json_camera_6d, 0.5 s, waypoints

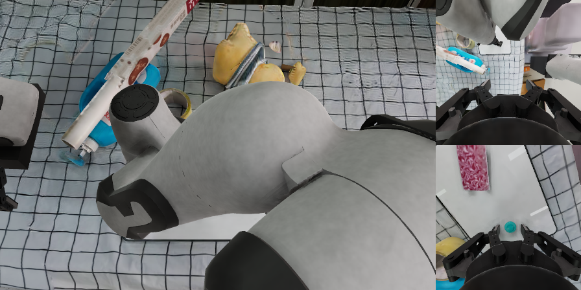R -117 85 897, 0 45 90, -47 79 -39, 52. L -273 37 590, 0 42 91, -4 90 -42, 85. Camera 869, 0 -44 -90
{"right": {"position": [-0.117, 0.085, 0.897], "rotation": [0.883, 0.421, -0.208, -0.470, 0.790, -0.394], "gripper": 0.052}, "left": {"position": [-0.273, 0.037, 0.590], "rotation": [0.999, 0.040, -0.018, -0.044, 0.905, -0.424], "gripper": 0.085}}

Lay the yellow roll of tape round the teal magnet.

{"right": {"position": [-0.107, 0.068, 0.839], "rotation": [0.879, 0.427, -0.213, -0.477, 0.785, -0.396], "gripper": 0.052}, "left": {"position": [-0.265, 0.031, 0.604], "rotation": [0.999, 0.040, -0.018, -0.044, 0.905, -0.424], "gripper": 0.042}}
